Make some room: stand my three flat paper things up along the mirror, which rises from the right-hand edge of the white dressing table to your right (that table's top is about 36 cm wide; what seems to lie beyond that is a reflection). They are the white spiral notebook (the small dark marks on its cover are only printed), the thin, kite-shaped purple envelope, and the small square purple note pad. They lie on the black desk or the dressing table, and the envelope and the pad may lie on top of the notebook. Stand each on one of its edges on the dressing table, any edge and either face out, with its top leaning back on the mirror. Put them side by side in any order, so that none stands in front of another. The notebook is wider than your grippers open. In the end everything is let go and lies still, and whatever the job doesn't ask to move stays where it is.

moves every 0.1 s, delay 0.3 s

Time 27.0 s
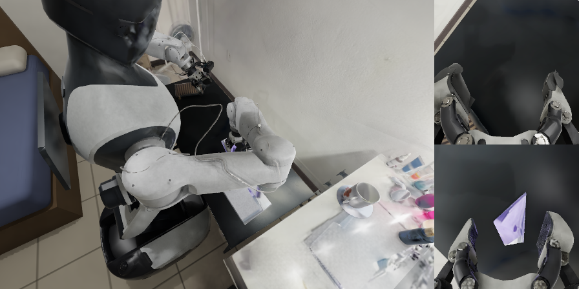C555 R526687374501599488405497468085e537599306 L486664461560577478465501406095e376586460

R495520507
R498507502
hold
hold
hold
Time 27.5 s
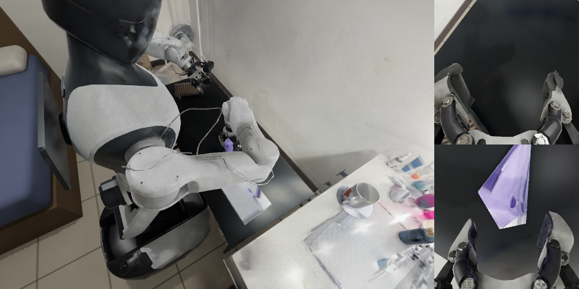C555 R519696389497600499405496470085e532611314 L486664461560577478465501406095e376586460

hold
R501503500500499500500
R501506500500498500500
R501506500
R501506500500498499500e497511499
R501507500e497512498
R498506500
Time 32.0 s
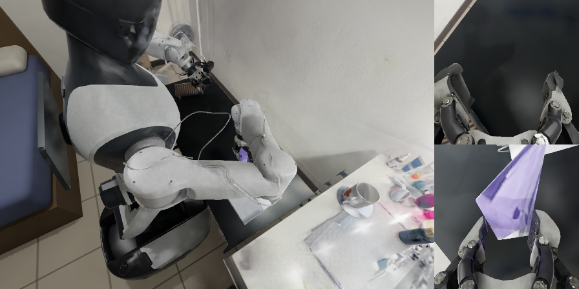C555 R537685360508597478406500465056e538602298 L486664461560577478465501406095e376586460

R535492437487499492500
R535493437487500493500
R535493437488500493500
R534493436488501492500e496482480
R533494436487501493500e495485482
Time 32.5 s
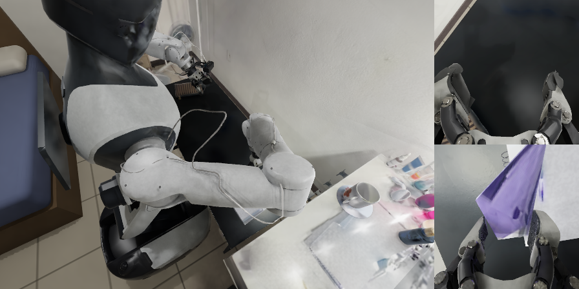C555 R555681329521588458407505464056e539588285 L486664461560577478465501406095e376586460

R534494436487500493500
R535496436488500492500
R533497435488501492500
R532498435488501493500e497495490
R533498436488501493500e498495496
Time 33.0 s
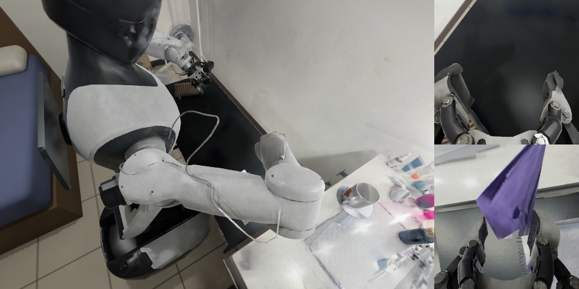C555 R573677297533573440408510462056e537582275 L486664461560577478465501406095e376586460

R535496435486501492500
R534498435487501492500
R532501435487501493500
R531501435487501493500e502513502
R531502435487501493500e503518504
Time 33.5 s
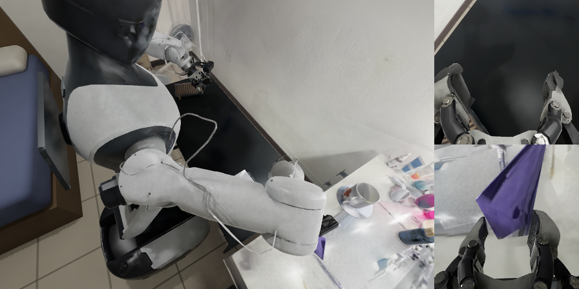C555 R592676266542553427410515459056e536582270 L486664461560577478465501406095e376586460

R531502439489500493500
R529505442490500494500
R522508452494501497500
R517510462497500499500
R515510470
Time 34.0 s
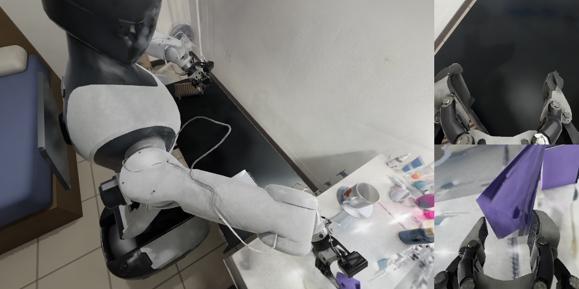C555 R609677235548532418412519456056e537591270 L486664461560577478465501406095e376586460

R513510472
R508505485
R502501495
hold
hold
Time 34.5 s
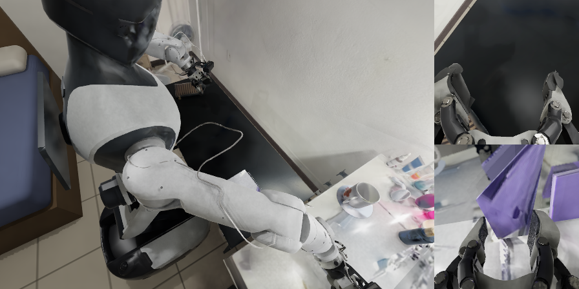C555 R617682219548529417412519456056e536602271 L486664461560577478465501406095e376586460

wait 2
R501501500
R501503499
R501504498
R501505497
R501505497499500501500
R501504498
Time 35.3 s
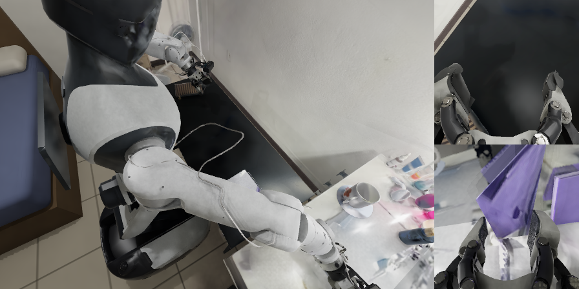C555 R618683217548528417412519455056e536604271 L486664461560577478465501406095e376586460

R500503499
hold
hold
hold
R500500500500500500516
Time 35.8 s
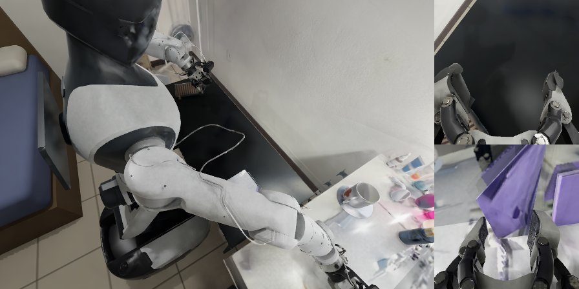C555 R619685216548527417412518455056e536607272 L486664461560577478465501406095e376586460

R500500500500500500516
R500500500500500500511
hold
hold
hold
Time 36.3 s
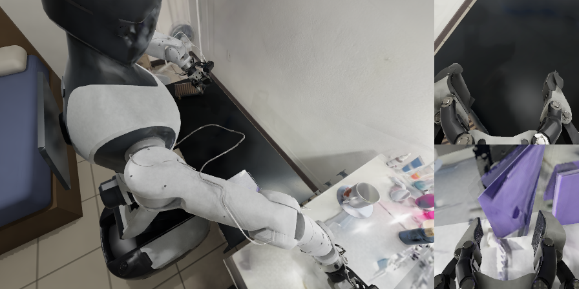C555 R619685216548527417412518455069e536607272 L486664461560577478465501406095e376586460

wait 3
R496498507
R493495513
R487490522
R483485528
R484486529
R487487526
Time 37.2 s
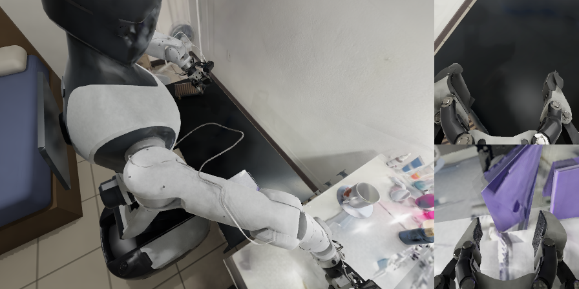C555 R616683220548527417412517455071e536604272 L486664461560577478465501406095e376586460

R492493514
R498498504e498498494
R499500499e498501494
R498501499
hold
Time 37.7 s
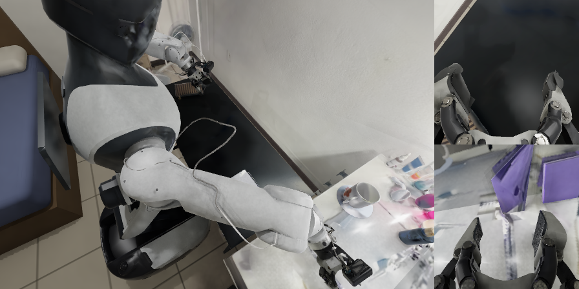C555 R611677231548527417413518455071e537594271 L486664461560577478465501406095e376586460

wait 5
R494498512505496503500
R487497524509492507500
R478496540515486512500
R471496551519482515500
R467496557521481518508
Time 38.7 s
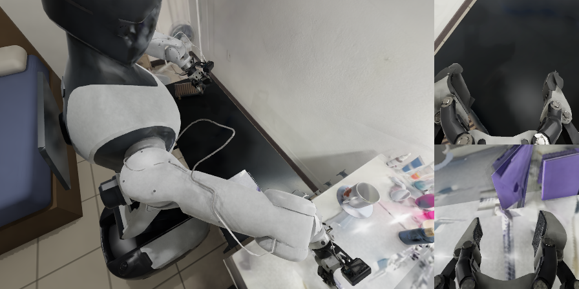C555 R608677234551532420414516452071e535591266 L486664461560577478465501406095e376586460

R467496558520481519508e466482455
R468497558518481520540e471488466
R467501559518481521540
R468502558515480521529
R468505556513480522511e502474515
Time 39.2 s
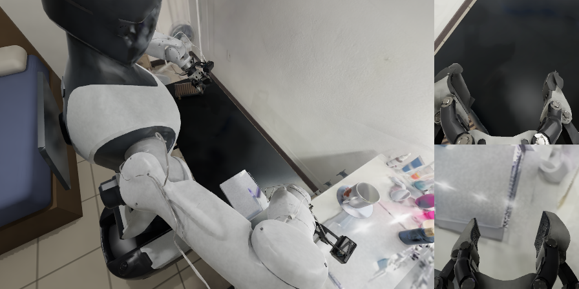C555 R593677260554571454430508429084e524575248 L486664461560577478465501406095e376586460

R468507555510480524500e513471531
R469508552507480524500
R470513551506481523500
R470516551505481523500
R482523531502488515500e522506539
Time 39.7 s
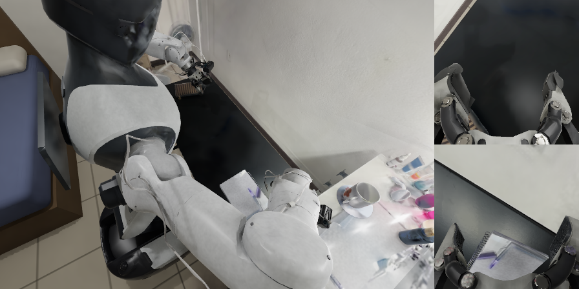C555 R574680291526596492457504410119e522566251 L486664461560577478465501406095e376586460

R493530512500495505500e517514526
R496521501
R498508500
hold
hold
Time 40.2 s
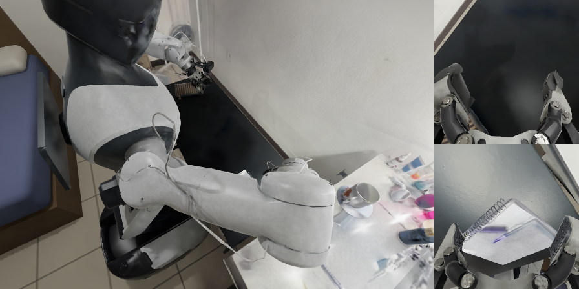C555 R564690308501600500477501403119e531567266 L486664461560577478465501406095e376586460

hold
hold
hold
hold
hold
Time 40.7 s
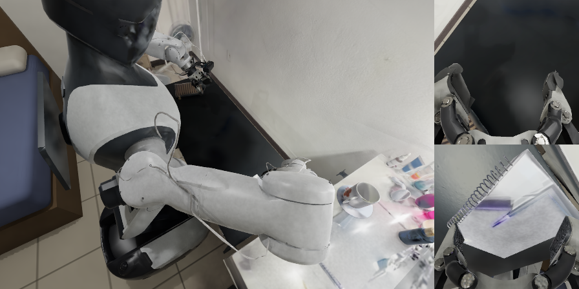C555 R563691308500600500477500403119e532568267 L486664461560577478465501406095e376586460

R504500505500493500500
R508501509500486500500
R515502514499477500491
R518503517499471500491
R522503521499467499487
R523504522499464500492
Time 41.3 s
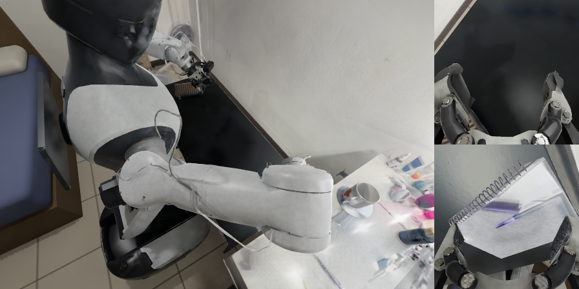C555 R566691311500600501492501400118e533568272 L486664461560577478465501406095e376586460

R520510519499470500491e508517523
R517516514499477499495e507521516
R508523508500489500500
R503526502
R497521497
